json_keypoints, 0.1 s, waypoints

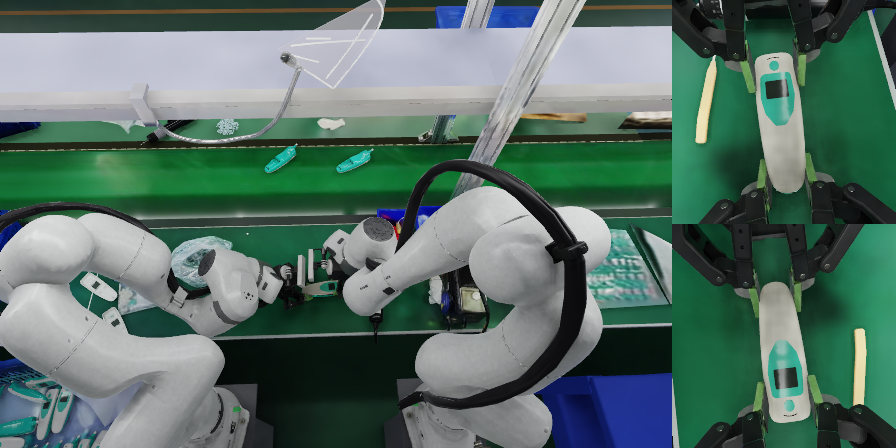R 331 -38 41, 0 25 -97, 100 9 2, 40. L 324 49 16, 5 -65 -76, -100 -8 0, 32. Camera -97 -8 1145, 50 -3 -87, -3 -100 1
{"right": {"points": [331.2, -68.2, 157.0, 301.1, -40.3, 40.4, 360.4, -35.1, 41.5]}, "left": {"points": [317.9, 126.9, 107.9, 298.1, 47.2, 16.5, 350.2, 51.6, 16.4]}}

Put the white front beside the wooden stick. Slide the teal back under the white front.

{"right": {"points": [332.2, -68.5, 157.0, 321.3, -38.7, 40.8, 341.6, -36.9, 41.1]}, "left": {"points": [317.8, 125.6, 108.8, 314.5, 48.2, 16.6, 334.4, 49.9, 16.6]}}
